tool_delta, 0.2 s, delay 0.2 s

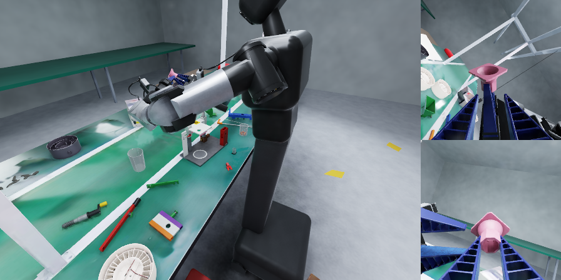R -183 271 992, -89 -45 12, 27 -29 92, 27. L -191 279 955, 27 -30 92, 39 -84 -39, 40. Camera 644, 0 56 83, 100 0 0

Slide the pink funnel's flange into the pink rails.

R504498500500502500473 L500500500500500500499
